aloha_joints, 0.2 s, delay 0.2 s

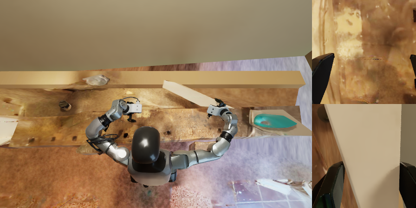R joints -38 -79 11 48 11 -37 54, 346 -369 113, 76 24 -60, 65 -22 73, 50. L joints -99 77 -66 -17 -41 52 -72, 259 108 102, -1 -42 -91, -100 1 1, 81. Camera -40 -36 1045, 37 2 -93, 4 -100 -1
[-1.720, 1.336, -1.146, -0.303, -0.710, 0.903, -1.258, 0.99, -0.657, -1.378, 0.197, 0.834, 0.190, -0.647, 0.939, 0.62]

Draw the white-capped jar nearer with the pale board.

[-1.720, 1.336, -1.146, -0.303, -0.710, 0.903, -1.258, 1.00, -0.757, -1.351, 0.260, 0.681, 0.285, -0.470, 1.193, 0.43]
